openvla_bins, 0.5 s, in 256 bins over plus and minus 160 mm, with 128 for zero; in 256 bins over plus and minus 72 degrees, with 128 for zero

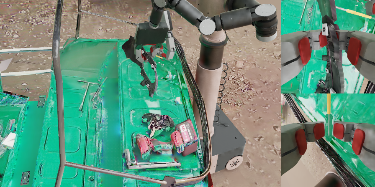R 147 -184 2136, 19 98 2, -55 9 83, 13. L 15 -174 2013, -18 55 82, 96 -7 26, 8. Camera 1344, 0 -76 -65

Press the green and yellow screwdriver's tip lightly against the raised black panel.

107 123 146 139 182 132 29 128 128 128 128 128 128 19
